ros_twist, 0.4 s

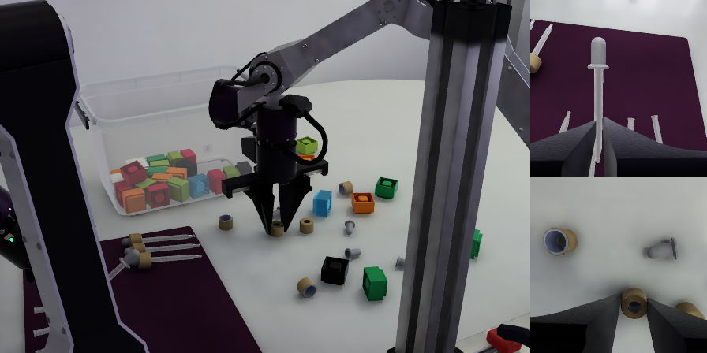R 359 -44 17, -1 0 -100, -2 -100 0, 21. L 280 253 57, -3 -58 -82, -100 5 1, 5. Camera -355 355 518, 79 -42 -46, -47 -88 0

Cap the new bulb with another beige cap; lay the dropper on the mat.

right_twist: {linear: {x: -0.003, y: -0.002, z: 0.042}, angular: {x: 0.00, y: 0.01, z: 0.00}}
right_gripper: {position: 0.000}
left_twist: {linear: {x: 0.000, y: 0.000, z: 0.000}, angular: {x: 0.00, y: 0.00, z: 0.00}}
left_gripper: {position: 0.000}
